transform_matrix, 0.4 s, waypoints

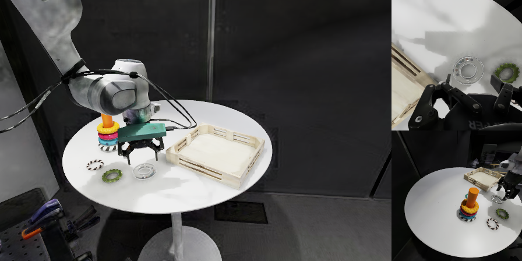R 487 95 52, 0 0 -100, -88 48 0, 88. Camera 189 -478 520, 61 63 -48, 72 -69 0
matrix: -0.478 -0.879 -0.001 0.487 -0.879 0.478 -0.003 0.095 0.003 0.000 -1.000 0.052; gripper: 0.088

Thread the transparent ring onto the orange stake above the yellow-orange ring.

matrix: -0.478 -0.879 -0.002 0.486 -0.879 0.478 -0.003 0.095 0.004 0.001 -1.000 0.008
